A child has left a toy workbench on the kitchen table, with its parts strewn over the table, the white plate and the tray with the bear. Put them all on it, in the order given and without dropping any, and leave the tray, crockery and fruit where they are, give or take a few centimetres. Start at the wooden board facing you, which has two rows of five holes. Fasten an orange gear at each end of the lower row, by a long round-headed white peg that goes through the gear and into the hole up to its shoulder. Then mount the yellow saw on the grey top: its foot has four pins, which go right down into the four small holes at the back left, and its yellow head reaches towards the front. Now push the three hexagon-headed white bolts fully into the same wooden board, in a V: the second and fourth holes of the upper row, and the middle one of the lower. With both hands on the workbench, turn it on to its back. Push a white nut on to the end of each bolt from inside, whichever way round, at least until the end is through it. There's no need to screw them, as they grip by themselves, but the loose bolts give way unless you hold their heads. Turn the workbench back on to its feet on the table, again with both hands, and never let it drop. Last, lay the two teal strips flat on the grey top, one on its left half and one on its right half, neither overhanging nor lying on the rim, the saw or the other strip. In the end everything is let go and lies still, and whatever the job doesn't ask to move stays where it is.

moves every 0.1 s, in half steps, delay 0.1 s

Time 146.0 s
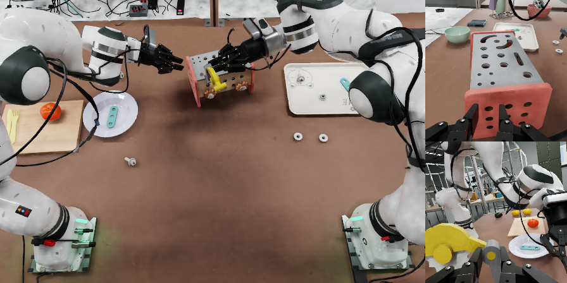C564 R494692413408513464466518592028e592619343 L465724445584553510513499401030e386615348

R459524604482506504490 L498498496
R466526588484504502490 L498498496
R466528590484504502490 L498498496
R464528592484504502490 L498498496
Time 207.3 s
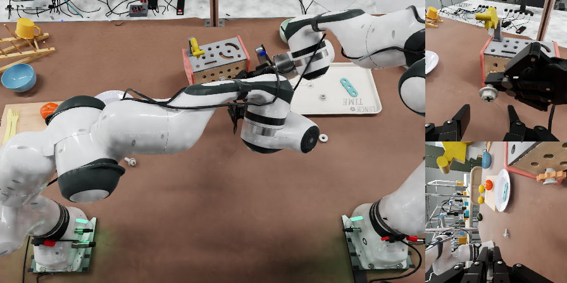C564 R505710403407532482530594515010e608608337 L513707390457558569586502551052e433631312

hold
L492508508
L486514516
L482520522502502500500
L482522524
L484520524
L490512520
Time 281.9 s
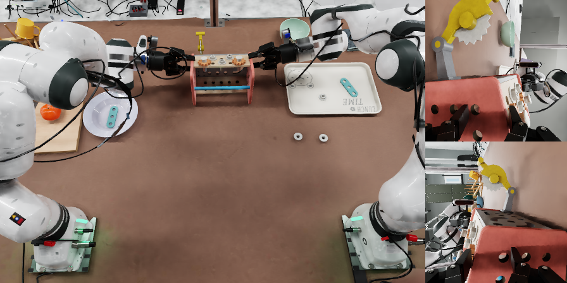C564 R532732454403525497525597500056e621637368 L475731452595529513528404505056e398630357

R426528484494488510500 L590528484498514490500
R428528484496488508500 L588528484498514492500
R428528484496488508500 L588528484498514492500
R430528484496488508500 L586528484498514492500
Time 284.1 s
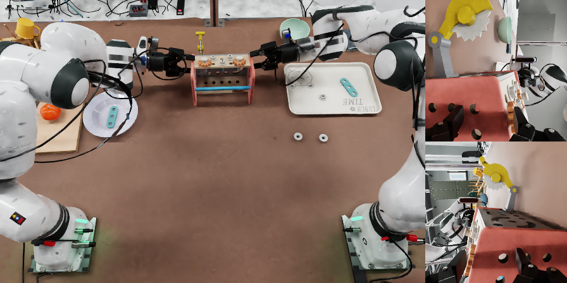C564 R533732454402521494521598500075e622640370 L476731451596525510525403505073e397631358

R546506516496494500508 L464522500502508498510
R544508514496494500500 L462524500502508498500
R538510510496494500500 L464524496502508500500
R534510508496494500500 L466524494502508500500
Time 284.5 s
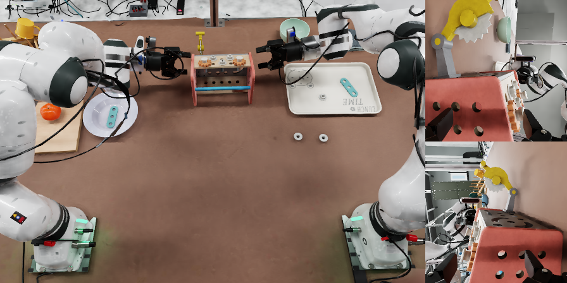C564 R537731456402520494520598500089e624640370 L473731451597524509524403505089e396631359

R532510506496492500500 L466524492502508500500
R534512504496492498500 L466524490502508500500
R534512504496492498500 L466524490502506500500
R530510506496494498500 L472524488502506500500
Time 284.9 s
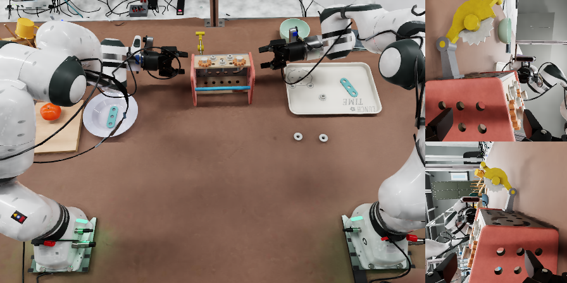C564 R540731456402520494520598500089e625640371 L470731452597524509524403505089e395632359

R524510506496494500500 L478522488502508500500
R520508504496494500500 L482520486502508500500
R516510504496494500500 L484520488502508500500
R516510504496494500500 L484520488502506500500
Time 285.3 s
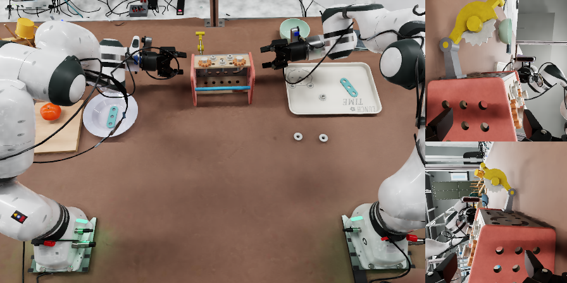C564 R541731456402520494520598500089e626640371 L469731452597524509524403505089e395632359

R516510504496494500500 L484520488502506500500
R514508506496494500500 L484518492
R510506510 L490514496
R504504508 L496508498
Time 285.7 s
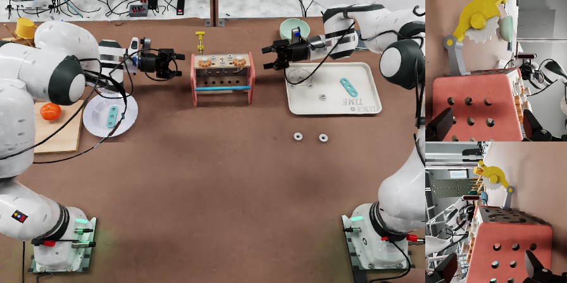C564 R543732456402520492520598499089e626641371 L467733451597525507524403504089e394632360

R498502506
L506498502
R496498498 L506498502
R496498498 L506498502
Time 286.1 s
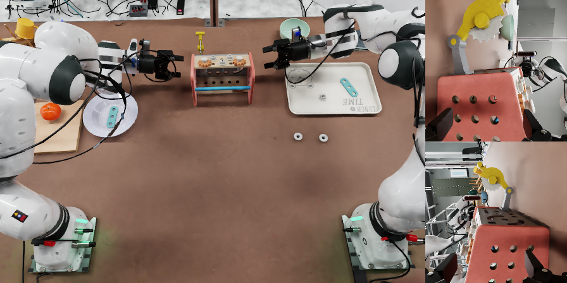C564 R544733457402519491520598499089e627643372 L467734450597524507524403504089e394633360

R496498496 L504498504
R496498496 L504498504
R496498496 L502498504
L502500504
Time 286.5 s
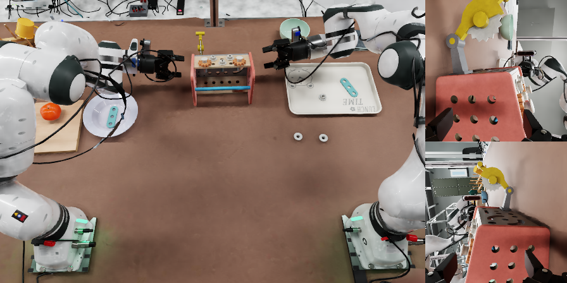C564 R543732457402519491520598499089e627643372 L467734450597524507524403504089e394633360

hold
hold
hold
hold
R520492494504498492460 L496486476494504504500
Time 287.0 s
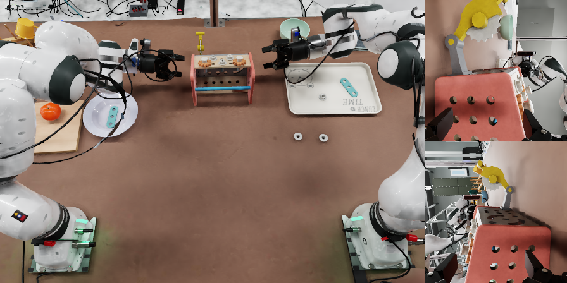C564 R543732457402519490520598499089e626643372 L467734450597524507524403504089e394633360

R538486488508492486460 L492468452490510508500
R548482486510492484461 L490458440488510510500
R554486482512490480477 L494450420486510512500
R554496476514488478493 L497452402482512514500
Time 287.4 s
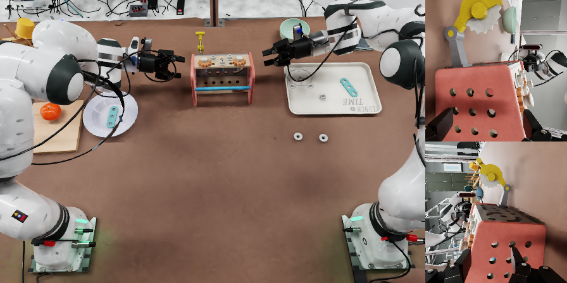C564 R547731456404526488525597504053e627641371 L467732447596527501527404505089e394630359

R552504470514486476500 L497458388480512516500
R538508474512488482500 L494466408484508512500
R538510474514488482500 L494468406484508512500
R538514472516486480500 L495470400482508514500
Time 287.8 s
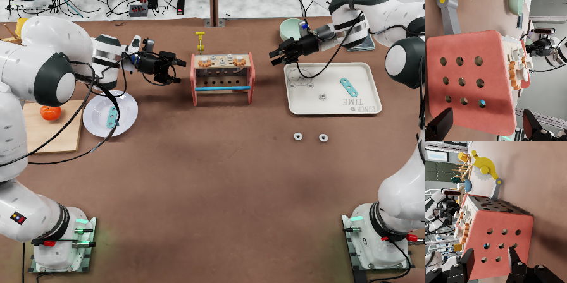C564 R553730454408535483534594510050e627636369 L469728436594533493533406508089e393623353

R544518470518484476500 L495468392480510516500
R534514476516488482500 L494470412484508514500
R540512476518486478500 L494468410484508516500
R546516472522482476500 L497468404480510520500
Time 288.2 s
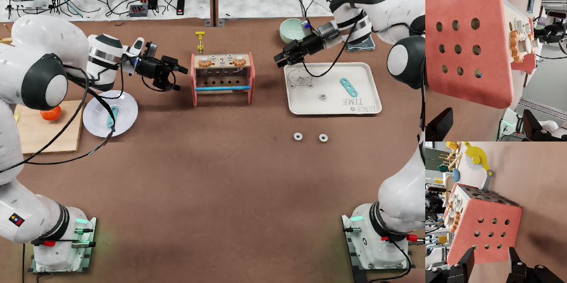C564 R559732451414546479543588519050e627633367 L470724423591539483541410512089e393617347

R546516474522484476500 L496470408480510520500
R554514470524480472500 L500468408478514526500
R562516464526478468500 L500468408478516534500
R570518460528474464500 L502468408476516540500
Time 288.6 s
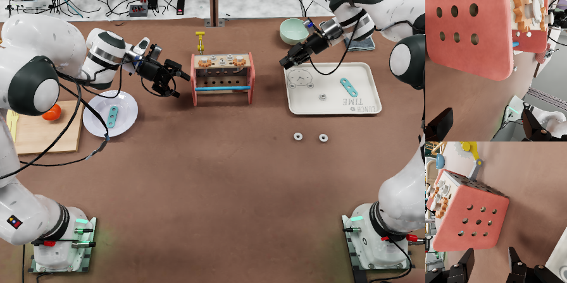C564 R566734448423559476551580531050e625628364 L471721412584547472552416516089e393612341

R574516458530472462500 L506468410478516542500
R574516456530472462500 L508468418480516544500
R574514456530472462500 L510472424482516546500
R574514454530470464500 L510474434484514548500
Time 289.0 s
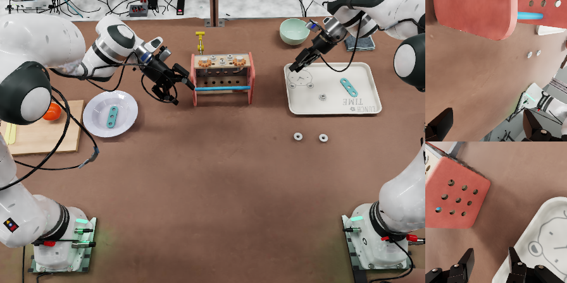C564 R577736444440576476561564548050e623622358 L473718399568560458571432517089e393609335

R576514454530470464500 L512476438486514550500
R576514452528470464500 L510476442488512550500
R578514452528470464500 L510476444490512550500
R576514452528470464500 L510478448494510552500
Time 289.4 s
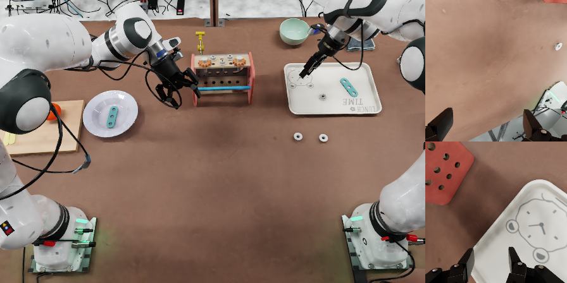C564 R588739440459589480564543564050e621615351 L476716391547573450587453513089e396607331

R576512452528470464500 L508480450498510552500
R576512452528470462500 L510482456502508554500e526506486
R576510450528468462500 L510484460506506554500
R574510450526470464500 L512488464510506552500
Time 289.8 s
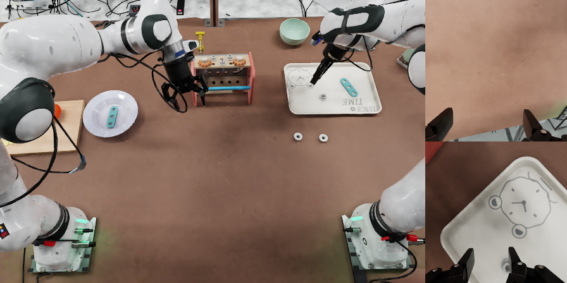C564 R598741436478597488561523576050e620610345 L477713385526582449596474507089e399607328

R574508450526470464500 L514490466512506552500
R552504460518480476500 L514496470516504552500
R528500470510490488500 L516498472520504550500
R512496480504496496500 L516498476524502548500
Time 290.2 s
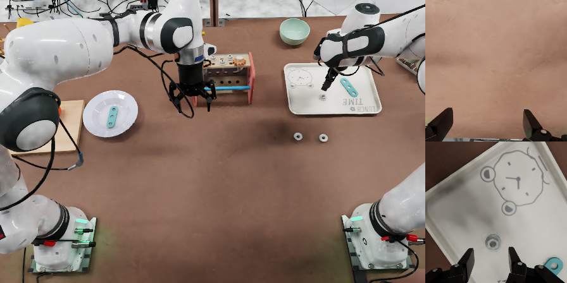C564 R609743430499600499550501587050e619605337 L480710379500590457600501502089e403608325

R508494490 L516498478528502546500
R508496494 L514496482532502544500
R506496494 L514496486534502542500
R504498494 L514498490538500540500
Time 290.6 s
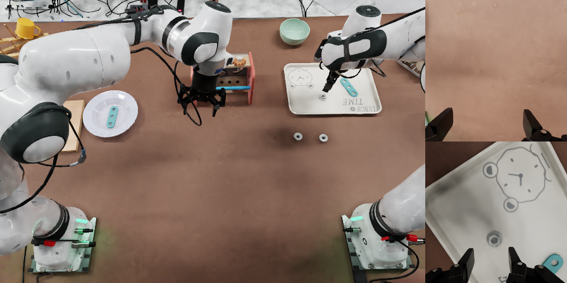C564 R609743429499600500549500587050e620604336 L483709377482594470598520501089e409610322

R502498496 L512498492540500536500
R500498496 L512498496544500532500
L510498500546500528500
L510498504548502524500
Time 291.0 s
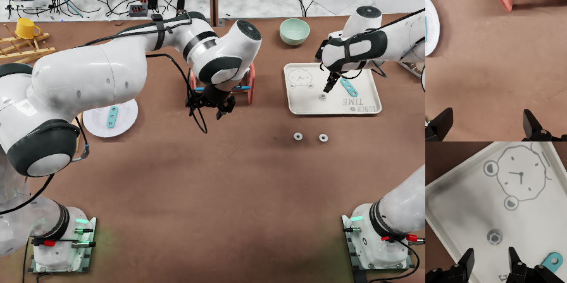C564 R610742429500600500549500587050e620604335 L486708375464593494593536506089e414612317

L510498508550502520500
L512502514550502516500
L510504516552502512500
L508508520552504506500
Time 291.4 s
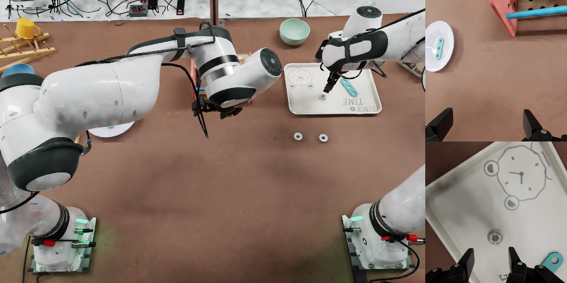C564 R610742428500600501549500587050e620604335 L490707376457588519590542513089e417613311

L504512522552506504500
L500514526550508500500
L496514530550508496500
L494514534550508492500
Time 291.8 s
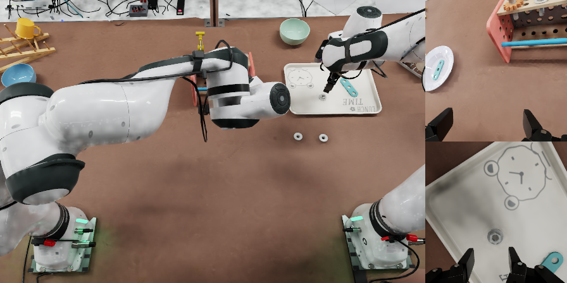C564 R610742428500600501549500587050e620604335 L494707380457580541590538519089e419614307

L492514538548510490500
L490518554544510486500
L488520570540512484500
L482518560530508488500
